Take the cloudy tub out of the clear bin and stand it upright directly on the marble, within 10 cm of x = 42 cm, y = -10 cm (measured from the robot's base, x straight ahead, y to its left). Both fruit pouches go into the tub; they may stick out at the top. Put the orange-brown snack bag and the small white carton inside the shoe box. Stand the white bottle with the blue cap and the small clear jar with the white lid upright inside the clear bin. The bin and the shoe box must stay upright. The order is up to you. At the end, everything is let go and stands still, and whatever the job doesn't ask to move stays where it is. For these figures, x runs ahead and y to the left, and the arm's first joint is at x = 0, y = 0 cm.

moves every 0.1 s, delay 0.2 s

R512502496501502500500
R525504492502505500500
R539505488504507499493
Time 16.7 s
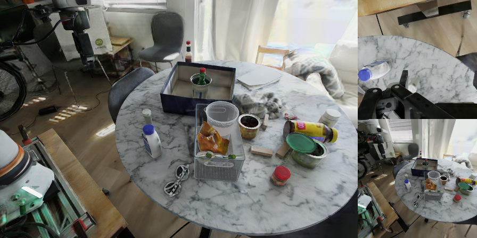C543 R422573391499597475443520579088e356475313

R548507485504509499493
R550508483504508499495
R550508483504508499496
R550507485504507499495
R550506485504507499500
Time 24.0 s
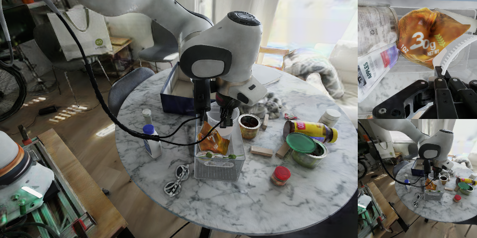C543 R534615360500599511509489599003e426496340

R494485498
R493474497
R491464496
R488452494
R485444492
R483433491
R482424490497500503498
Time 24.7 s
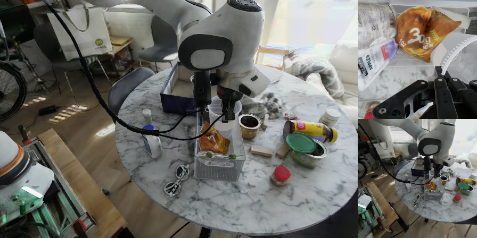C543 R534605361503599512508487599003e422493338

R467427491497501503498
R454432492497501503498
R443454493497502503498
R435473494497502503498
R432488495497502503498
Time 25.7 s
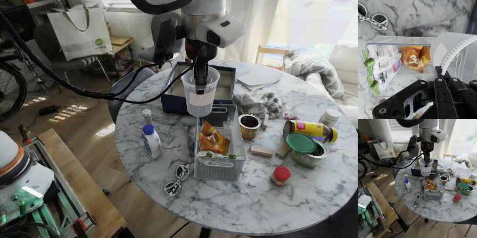C543 R510578360501599512507488599003e396477330

R449494496
R448494496
R444495496497502499498
R453495497497502499498
R451495497
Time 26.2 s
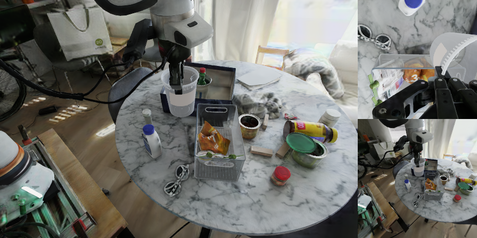C543 R494578360500599512507488599003e383474325

R449495496
R445496496
R454496496
R453496496
R451496496
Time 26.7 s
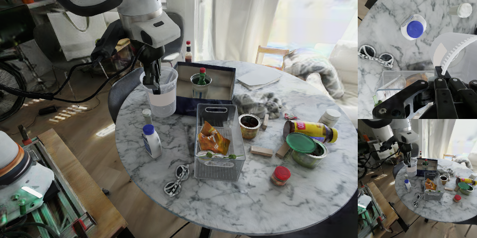C543 R477577361500599511507489599003e368474319

R447497496
R454497496
R453497496
R454497496
R455498495
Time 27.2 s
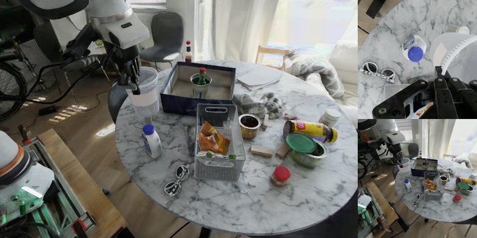C543 R464577361501599512507488599003e355475315

R458497495
R464497495
R470500496
R475502496
R479504496
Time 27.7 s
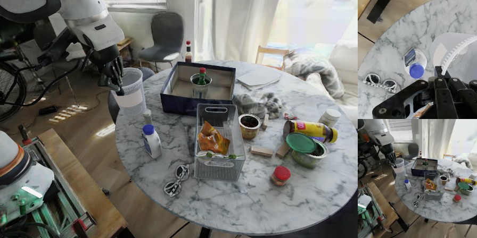C543 R453578361502599511507488599003e345479310

R482504497
R484504498
R485504499
R485504499
R488501500
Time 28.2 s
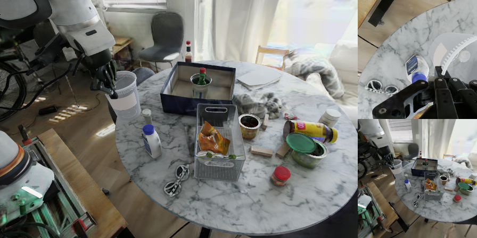C543 R448580361501599511507489599003e341480309

R491499500
R493498500
R494497500
R495498501
R495498500
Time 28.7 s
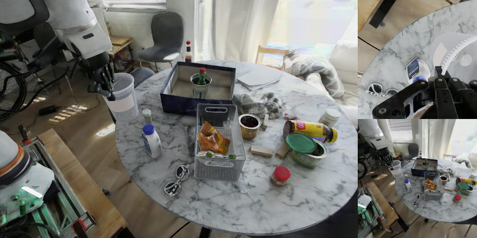C543 R446581361501599510508489599003e339481308

R496498499
R498499497
R498499497
R499500497
hold
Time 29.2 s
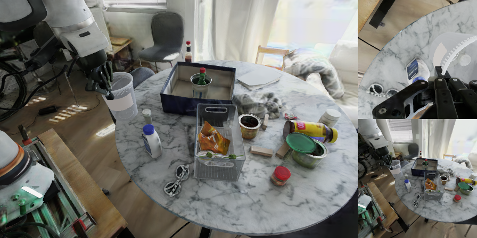C543 R445581361502599510509490599003e338482307

hold
hold
hold
hold
R502514501
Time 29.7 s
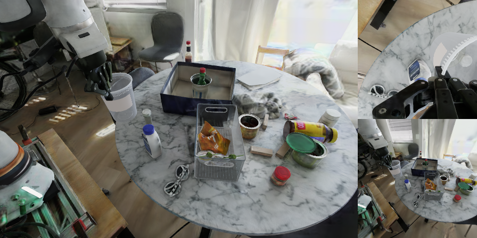C543 R445582360501600510509490599003e340481307

R502529502
R504543502
R506552503
R506554503
R506552503
R506547503
R506541503
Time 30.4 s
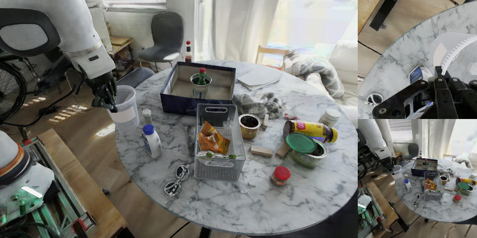C543 R445597361501600509510491599003e347478310

R506531503
R505526503
R505522503
R504520503503499500498
R503518503503499500498
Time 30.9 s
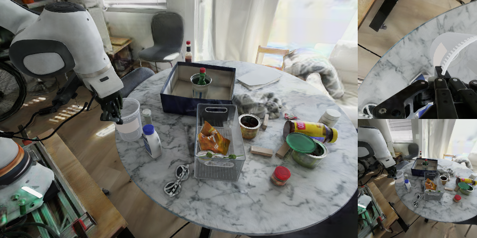C543 R446608361501600508509492599003e357475315

R503514503503500500498
R503513503
R503512502
R503513502
R503513502
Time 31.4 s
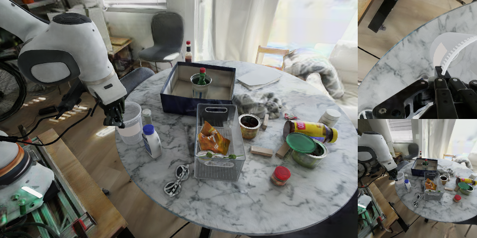C543 R446612361500600508509492599003e363474317

R502511502502499499540
R502508502502499499540
R502505501502500499540
R502504501503500499532
R503503501503500499523
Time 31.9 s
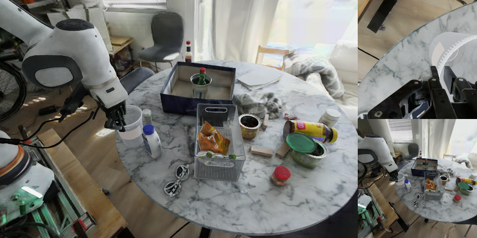C543 R446615361500600508509492599025e365473318

R502503501502500499514
R501503500501500499505
hold
hold
hold
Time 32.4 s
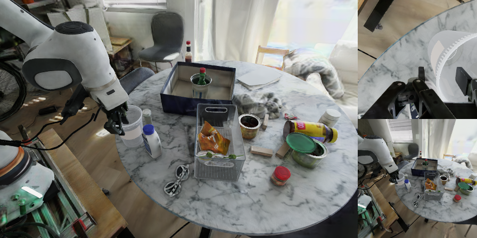C543 R447616361501599510509490599048e366473318

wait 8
R500485500
R501471500
R514455493499499500500
R528444485
R540454477497499500500
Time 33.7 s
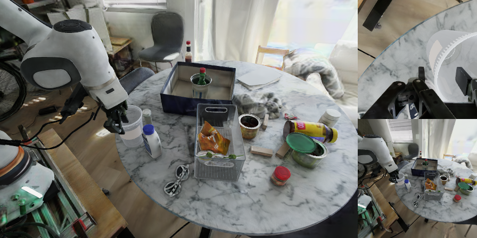C543 R448610362501599512508488599048e363474317

R545469471496498501500
R546485469495498502500
R536496474495498503500
R538501475494498503500
R541503474494497503500
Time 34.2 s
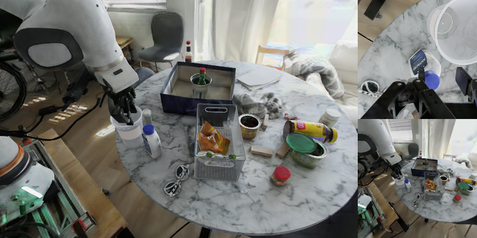C543 R461599356504599512507488599048e362474316

R546502472494497503500
R538501475495498503500
R540502474494498504500
R542501473494498504500
R546501471494497503500
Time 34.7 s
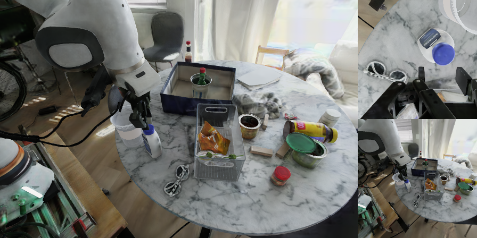C543 R475599350503599510505490599048e373473320

R539501474494498503500
R539502473494498503500
R541502472494498504500
R546501470494497503500
R538501473495498503500
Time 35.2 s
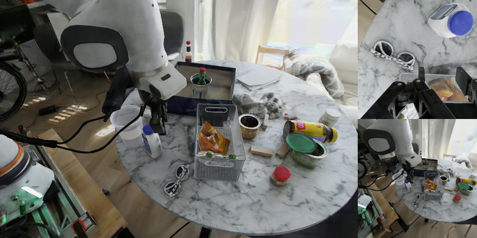C543 R489599343503600507503493600048e384474324

R540502473495498504500
R541503473495498504500
R546502472496498504500
R538503476496498503500
R537509478497499503500
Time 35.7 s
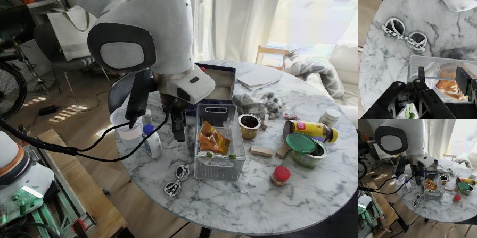C543 R503598336503600503500497600048e395477327

R534514480497499504500
R532516481497499504500
R529516481497499504500
R524513484498499503500
R517514487498500503500
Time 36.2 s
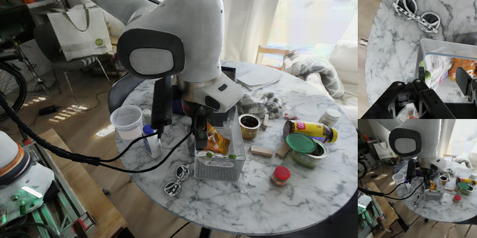C543 R513602331502600501498499600048e405481329

R511513489499500503500
R508513491
R507512491
R507511492
R507511492
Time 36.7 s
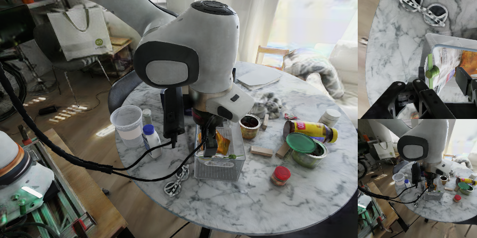C543 R516607329501600501498499600048e410483330

R507512492
R508510492
R507507492
R507504493
R507503493
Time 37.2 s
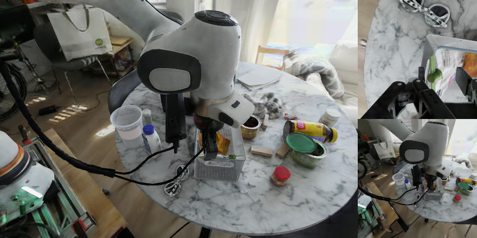C543 R516609329500600501498499600048e412484331

R506502493
R506502493
R505503494
R503502496
R501501499
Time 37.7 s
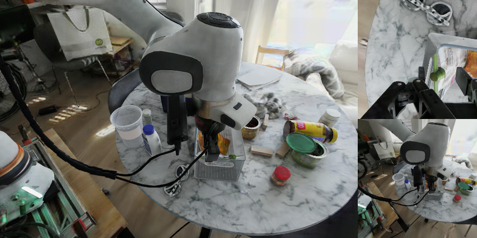C543 R517610328500600500498500600048e413485331

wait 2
R498499501
R498499501
R498499501
R498499501
R498499501
R498499501
hold
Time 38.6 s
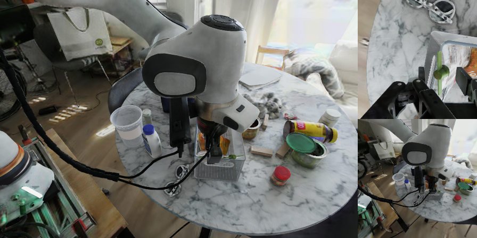C543 R518610327500600500498500600048e414486331

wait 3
R499499504500500500493
R498498509500500500493
R498499513500500500490
R497499516500501500495
R498502516
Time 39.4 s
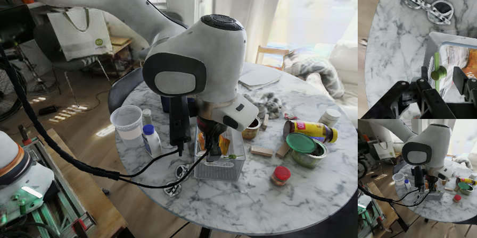C543 R517610330499600500497500600037e414486331

R498504516
R499504511499502500465
R499504506499502500465
R500504502499502500468
R500504500499502500478
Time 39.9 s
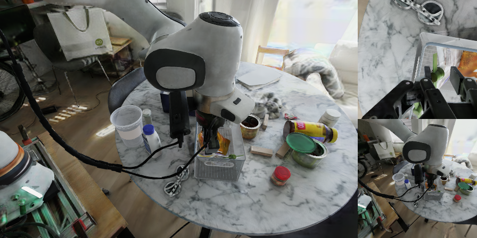C543 R517610334499600501496499600022e414486332

R500504500499502500480
R500504500499502500480
R500503500499502500480
R500503500
R500503500
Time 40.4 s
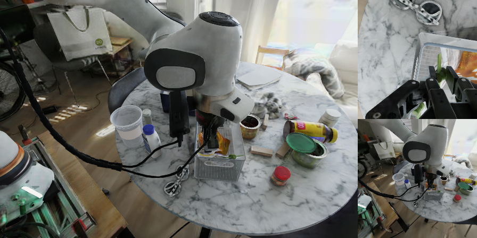C543 R517610334499600501498499600021e414486332

R500503499
R500503498
R500492498
R500481497
R500468498
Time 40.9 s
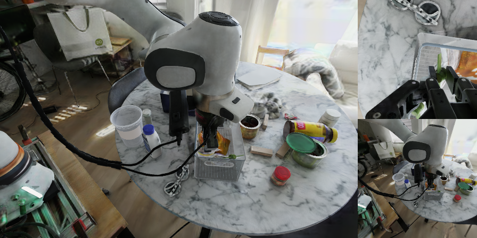C543 R517610334499600500499499600021e413485332

R501456498
R501437499
R501423500
R498414502
R496411504
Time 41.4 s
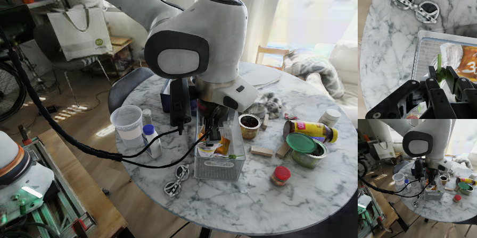C543 R518599335499600500499500600021e409483331

R482425510498506500490
R470440515496512501490
R460460519494515502490
R455474522494517503490
R455483519494516503490
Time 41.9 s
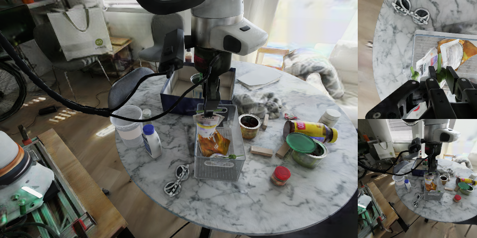C543 R514575339497600497508504600021e399478329

R453487518494516503490
R452487517494516502490
R454487516495515502490
R452487517495516502490
R451488517494517502490
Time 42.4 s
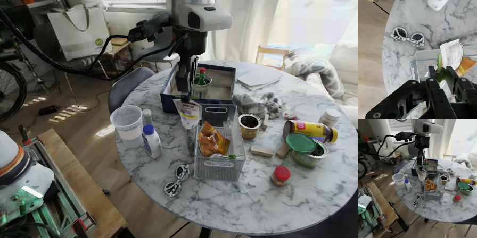C543 R498573349490599489531513594021e391476328

R454489515494515501490
R453490516494515501490
R452491517494516502490
R455492515494515502490
R454492516494516502490
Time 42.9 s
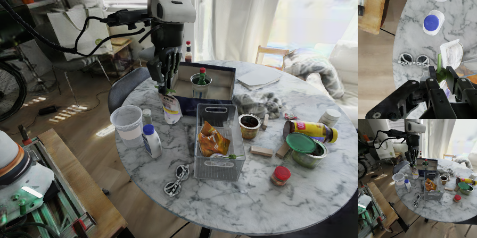C543 R483572357483597484549522584021e385475328

R453492517494516502490
R456492516495515502490
R454492518496516502490
R452493520496517502490
R453493520497517502490
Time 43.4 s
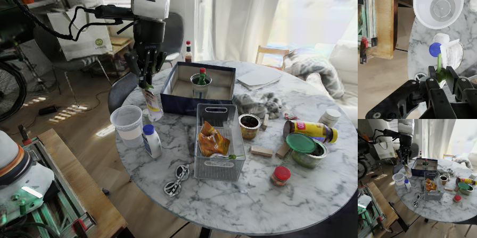C543 R469572364476595479564531570021e381474328

R456493519497516502490
R461493516498514503490
R466493513499512503490
R471493511499510502490
R475493509500509502490
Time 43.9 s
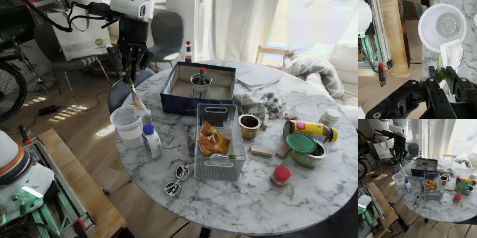C543 R458572370471593478574537556021e379474328

R478494507501507501490
R480496506501505501490
R481497505502504501490
R481497506502503501490
R482497506502503501490
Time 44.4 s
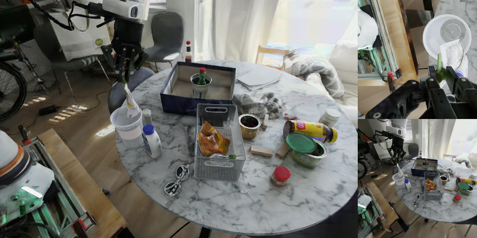C543 R453573373468592477578539549021e378474328

R484497506502502501490
R487495505503502500490
R489494504503501500490
R490493503503501500490
R491493503503501500490
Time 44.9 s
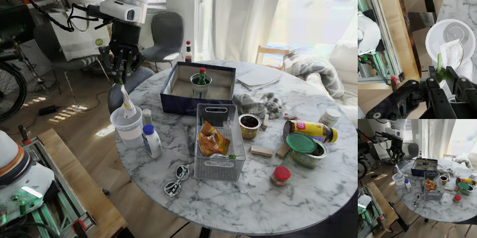C543 R450574374467591477578541547020e378474328

R491493503503501500490
R491493503503501500490
R492494502
R494495500
R497497499
R499500498
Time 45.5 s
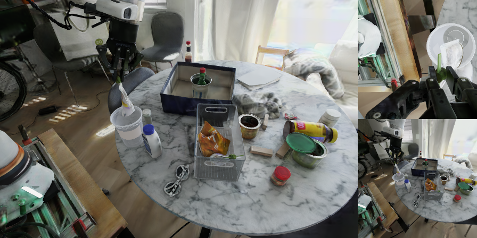C543 R448573375467592480579539547020e376473327

R501501498
R501502499
R502501500
R502501501
R502501502
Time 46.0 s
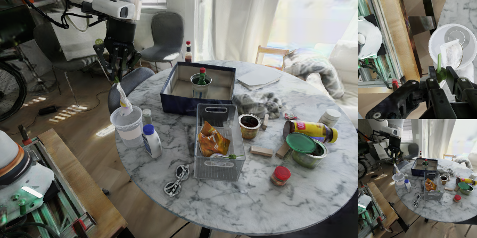C543 R448573374467592480579539547020e375473326

R502501502
R502501501
R502500501
R502500501
R502499501
R502499501
R502499501
R502499501
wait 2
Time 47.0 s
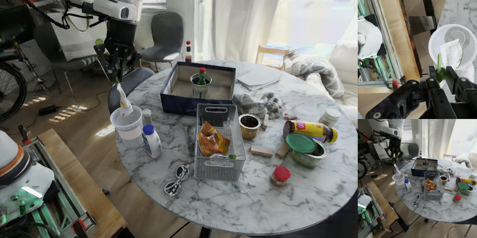C543 R448573374467592480579539547020e375473327

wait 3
R501512501
R502525502
R503539503
R503550503
R500540501
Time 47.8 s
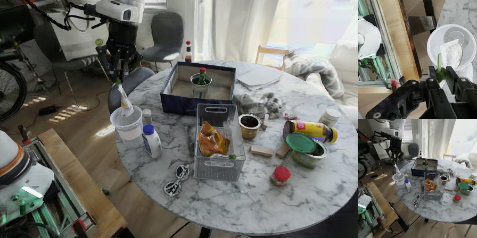C543 R449578375466592479579540547020e378474328

R499541501
R499541501
R499532501
R498534500
R498533500
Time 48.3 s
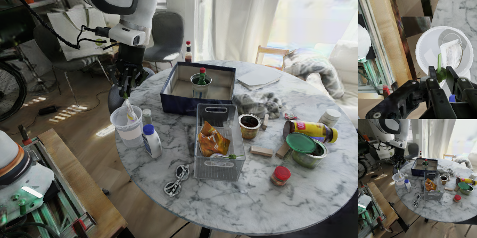C543 R450592376465591479578541547020e384475332

R498533500
R497525500
R497522500
R497519500
R497518500
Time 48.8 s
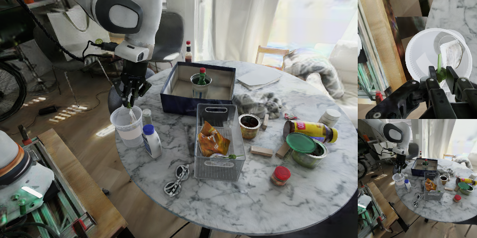C543 R451602376465591479578541547020e389476335

R497516500
R497515500
R497514500
R496513499
R496513499
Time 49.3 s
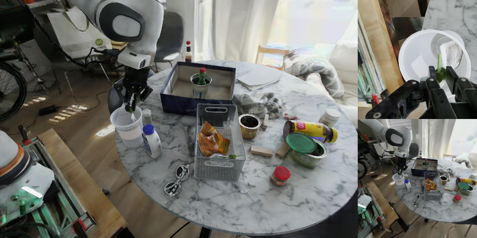C543 R451606376465591479578541547020e391477336

R496512499
R496509499501499498516
R496506499501499498516
R496504499501499498516
R496504499501499498508
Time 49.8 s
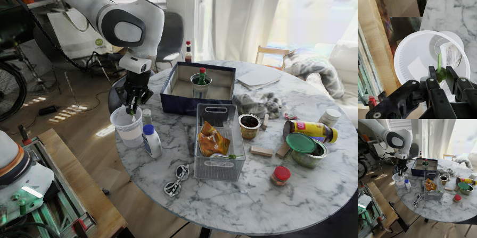C543 R451609376465591479578541547032e392477337

R496504499
R496503499
R496501498
R497499498
R498498499
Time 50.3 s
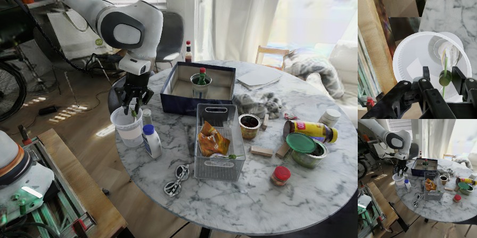C543 R450610376466592480579540547036e392477337

R499498499
hold
hold
hold
hold
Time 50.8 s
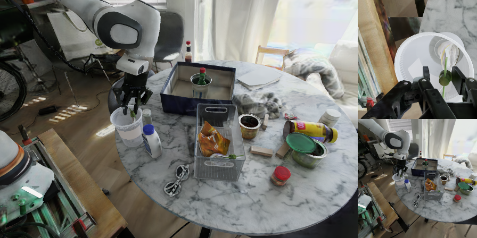C543 R450610376467592480579539548036e390476336

hold
R504487498
R507475496
R518469489501495500500
R529467481503489499500
R529474480503490499500
R534483476503488499500
R537490475503486499500
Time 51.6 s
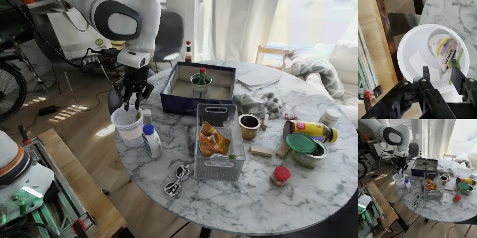C543 R455602373471594482576535555036e388476334

R541494474503485499500
R545497473503484498500
R549499473504484498500
R550501474504484498500
R551503474504484498500
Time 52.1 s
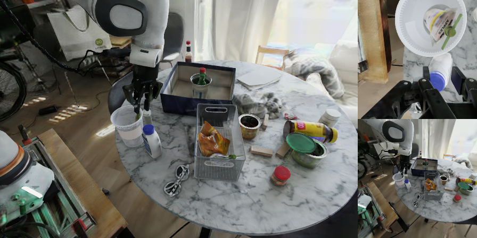C543 R467599364477596483565529570036e388475331

R552503474503483498500
R552503474503483498500
R552503474503483498500
R553503473503483497500
R553503472503483497500
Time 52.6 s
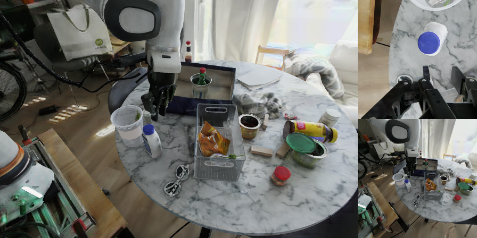C543 R484598354484598486548520585036e393477331

R553504472503483497500
R553504472504483498500
R552504473504484498500
R552505474504484498500
R552505476505484498500
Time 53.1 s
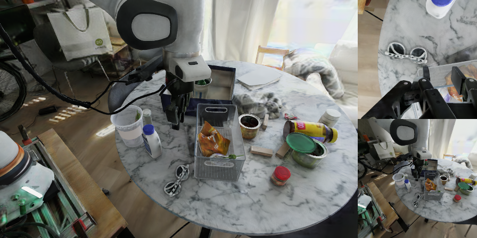C543 R499598345491599489531514594036e399478331

R552505477506485499500
R553506477506484499500
R554508476506484498500
R551509477506484498500
R546516480505486499500
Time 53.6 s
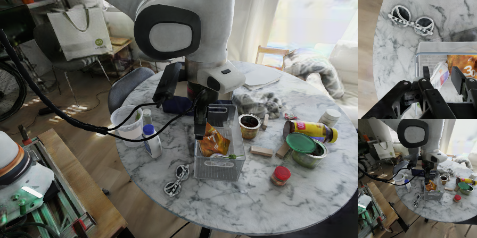C543 R516598334497600495508506600036e408482330

R540521484504489499500
R535523489504491499500
R530523492503493499500
R523517496502495500500
R518516499502497500500
